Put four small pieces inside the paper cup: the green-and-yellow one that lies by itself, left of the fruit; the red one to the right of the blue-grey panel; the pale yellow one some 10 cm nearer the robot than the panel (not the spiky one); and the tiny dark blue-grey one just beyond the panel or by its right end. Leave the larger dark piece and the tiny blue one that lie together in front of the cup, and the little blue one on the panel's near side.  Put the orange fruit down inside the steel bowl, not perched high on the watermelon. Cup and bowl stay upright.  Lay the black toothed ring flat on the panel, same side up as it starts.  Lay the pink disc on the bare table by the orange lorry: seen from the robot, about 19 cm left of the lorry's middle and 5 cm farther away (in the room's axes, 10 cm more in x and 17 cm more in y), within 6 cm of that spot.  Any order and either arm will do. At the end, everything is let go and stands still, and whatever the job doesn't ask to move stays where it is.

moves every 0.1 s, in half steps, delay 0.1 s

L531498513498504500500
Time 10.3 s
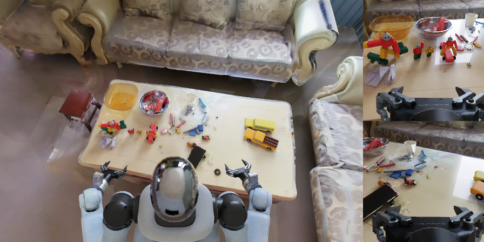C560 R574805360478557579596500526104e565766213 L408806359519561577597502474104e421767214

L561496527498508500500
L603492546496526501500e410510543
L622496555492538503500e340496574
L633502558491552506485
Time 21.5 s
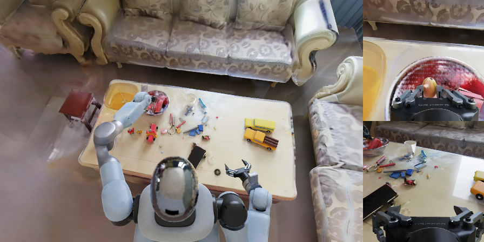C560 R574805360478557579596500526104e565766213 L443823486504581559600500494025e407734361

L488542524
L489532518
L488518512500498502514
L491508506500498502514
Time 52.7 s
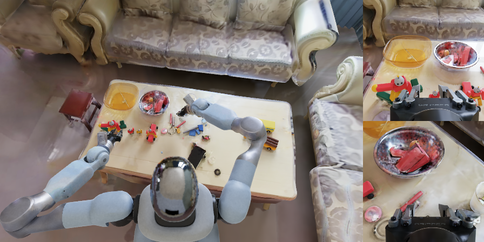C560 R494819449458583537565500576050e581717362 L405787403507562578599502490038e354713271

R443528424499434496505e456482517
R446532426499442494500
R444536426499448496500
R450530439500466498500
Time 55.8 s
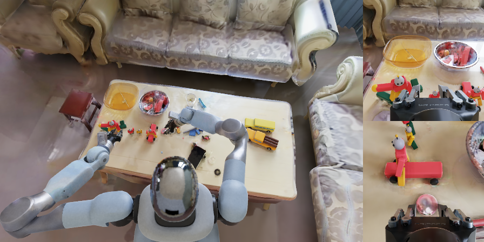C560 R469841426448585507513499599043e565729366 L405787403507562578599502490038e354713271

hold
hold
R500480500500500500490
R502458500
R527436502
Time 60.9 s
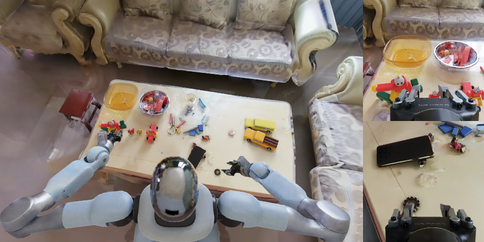C560 R566828358461585535564498577054e631710267 L405787403507562578599502490038e354713271

R481510469
R490502485
hold
hold
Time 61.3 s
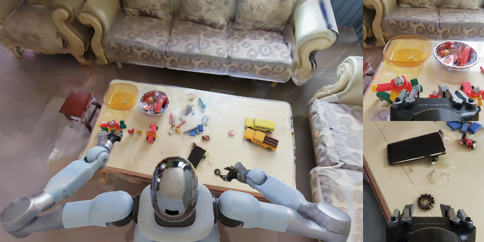C560 R561830350460585535565500576054e630708266 L405787403507562578599502490038e354713271

R493522505
R485542510
R483550509
R487546508
R491534506
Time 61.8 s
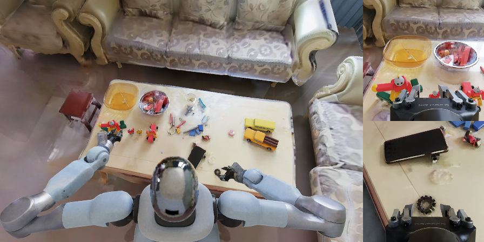C560 R558837352460585535565499576054e632712273 L405787403507562578599502490038e354713271

R494524503
R500514502500498500488
R500506500500498500488
R500504498498500500485
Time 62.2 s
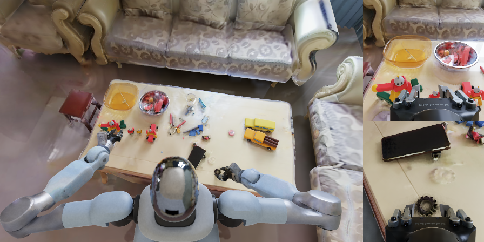C560 R557841353460585535565499576048e632714278 L405787403507562578599502490038e354713271

R500502498498500500491
R500502498500500500494
R502502498500500500494
R502502498500500500494
R502502498500500500504
R502478498500500500490
R502454498
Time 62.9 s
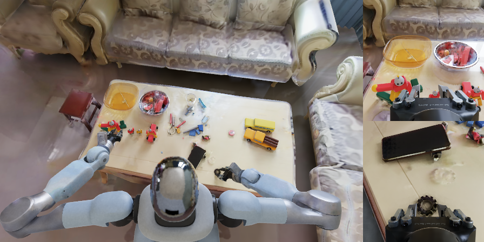C560 R557841353460585535565499576042e632714278 L405787403507562578599502490038e354713271

R495438529
R490436554
R493444594
R493454623502496502490
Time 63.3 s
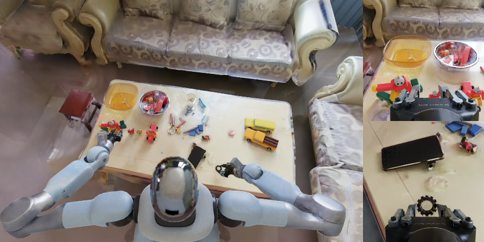C560 R557831358460585534565500576041e632713275 L405787403507562578599502490038e354713271

R495466643
R501476646
R499486644504498499490
R501490646504496499490
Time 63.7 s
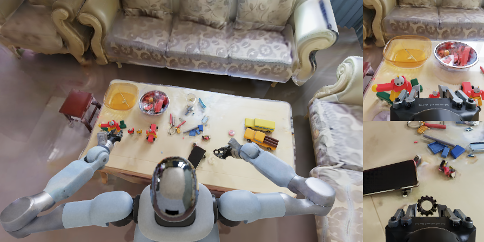C560 R555826384459585533563501578041e631719293 L405787403507562578599502490038e354713271

R499494644e473546599
R501496646502500500490e467548596
R496504640500498500490
R499508642
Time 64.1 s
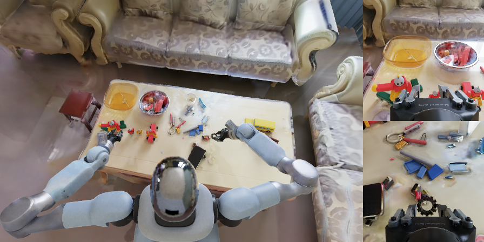C560 R553826412458585531560500580041e625727314 L405787403507562578599502490038e354713271

R498506638
R496508628504500499490
R498508602
R500508577
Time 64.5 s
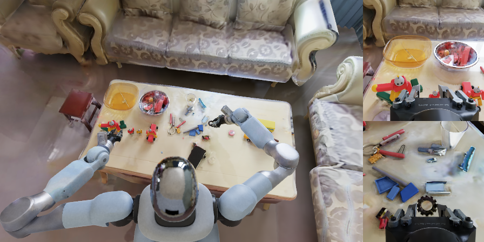C560 R551828437457585531559500581041e614732333 L405787403507562578599502490038e354713271

R503502542
R501496516
R503494504
R500496502
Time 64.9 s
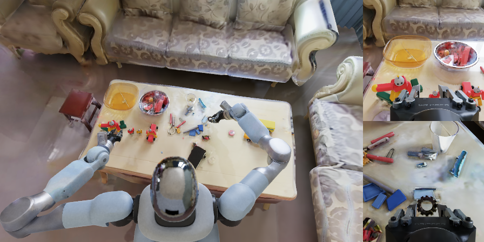C560 R551830444458585532559499580041e609733339 L405787403507562578599502490038e354713271

R498496502
R498494502
R498496502
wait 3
R480500515
R462500528
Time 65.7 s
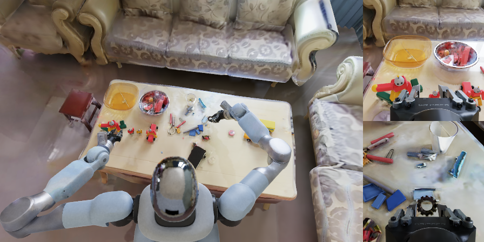C560 R550829445458585532559499580041e608733340 L405787403507562578599502490038e354713271

R456510531
R468520529
R488534516
R499542504
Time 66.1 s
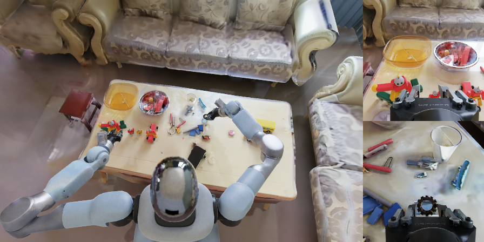C560 R543831450458585532559499581041e603735345 L405787403507562578599502490038e354713271

R506536499
R504528499
R500514500500502500514
R500510500500502500513
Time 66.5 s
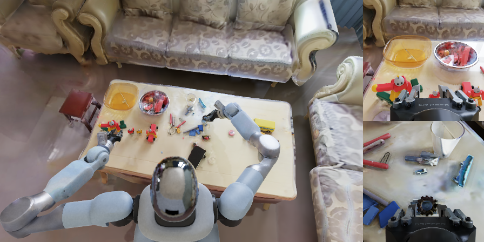C560 R543837450458585532559499581042e601738346 L405787403507562578599502490038e354713271

R500504498500500500510e499490504
Re499488504
hold
hold
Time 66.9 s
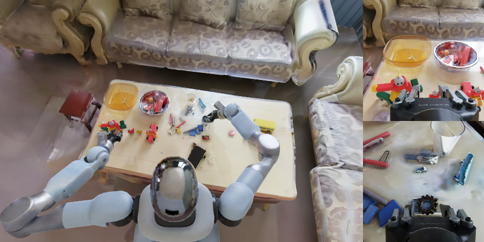C560 R543838450458585532559499580053e601737346 L405787403507562578599502490038e354713271

hold
hold
hold
hold
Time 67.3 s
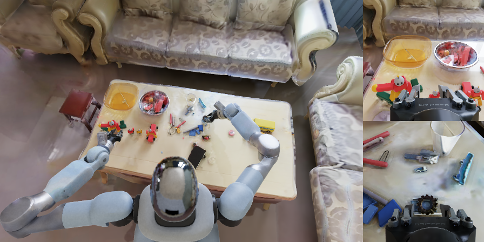C560 R543838450458585532559499580053e601737346 L405787403507562578599502490038e354713271

hold
hold
R500480500
R502460498
R524436486
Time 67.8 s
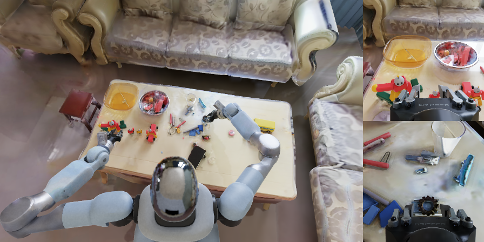C560 R543837450458585532559499581053e601736346 L405787403507562578599502490038e354713271

R540426471
R554424461
R554428455
R546446460
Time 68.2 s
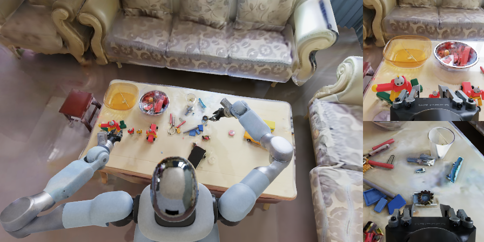C560 R552822444458585532560499580053e611728338 L405787403507562578599502490038e354713271

R536464470
R515484481
R507496493
R499502496
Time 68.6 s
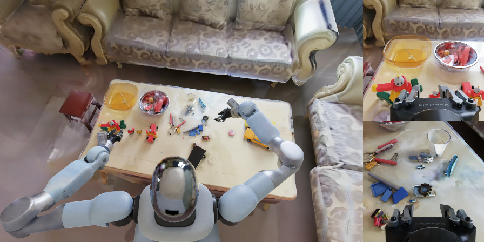C560 R558815439458585533560499580053e616724332 L405787403507562578599502490038e354713271

hold
hold
hold
hold
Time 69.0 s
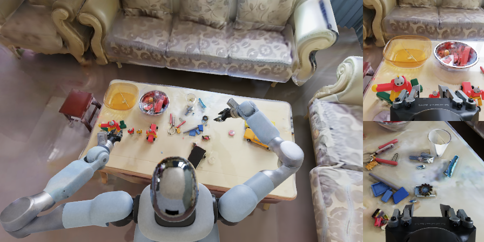C560 R558815439458585533559499580053e616724332 L405787403507562578599502490038e354713271

hold
hold
hold
hold
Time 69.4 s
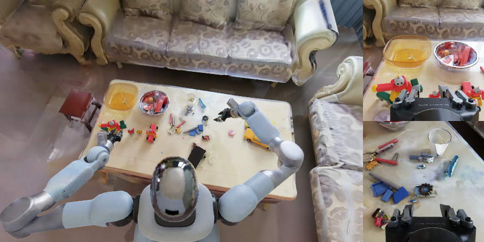C560 R558815439458585532559499580053e616724332 L405787403507562578599502490038e354713271

hold
hold
hold
hold
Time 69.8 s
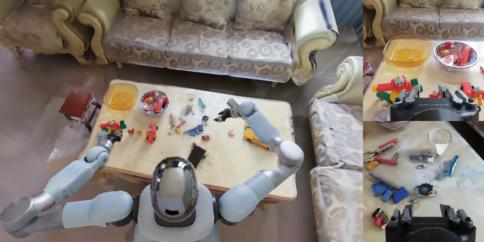C560 R558815439458585532559499580053e616724332 L405787403507562578599502490038e354713271

done
